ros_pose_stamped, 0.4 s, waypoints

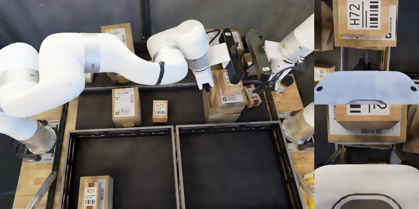R 110 -295 249, -3 32 -95, 100 6 -1, 82. L 98 -133 254, 2 -32 -95, -100 -6 0, 0. Camera -321 50 988, 43 0 -90, -4 -100 -2
right_pose: {position: {x: 0.1101, y: -0.2950, z: 0.2485}, orientation: {x: -0.677, y: -0.717, z: -0.110, w: 0.123}}
right_gripper: {position: 0.0824}
left_pose: {position: {x: 0.0983, y: -0.1326, z: 0.2538}, orientation: {x: 0.718, y: -0.676, z: 0.119, w: 0.114}}
left_gripper: {position: 0.0000}

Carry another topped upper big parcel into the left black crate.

right_pose: {position: {x: 0.1095, y: -0.2971, z: 0.2362}, orientation: {x: -0.676, y: -0.720, z: -0.106, w: 0.120}}
right_gripper: {position: 0.0816}
left_pose: {position: {x: 0.0990, y: -0.1302, z: 0.2419}, orientation: {x: 0.719, y: -0.676, z: 0.116, w: 0.111}}
